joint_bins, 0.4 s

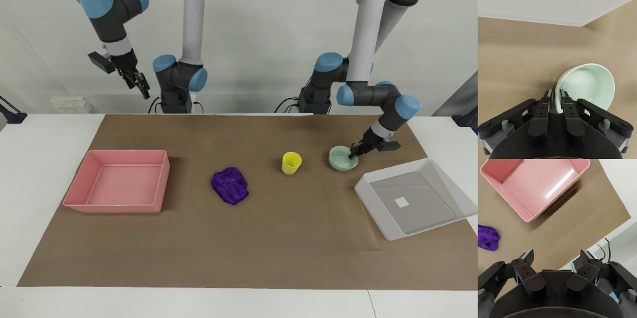R joints -204 -116 115 -90 -90 17, 336 -411 301, -1 -1 -100, -66 -76 1, 85. L joints -183 -78 130 -146 -103 -16, 448 464 32, 5 -22 -97, 23 -95 23, 14. Camera 979 -61 798, -56 1 -83, 2 100 0

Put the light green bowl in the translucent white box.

128 128 128 128 128 128 255 136 106 96 182 128 136 1
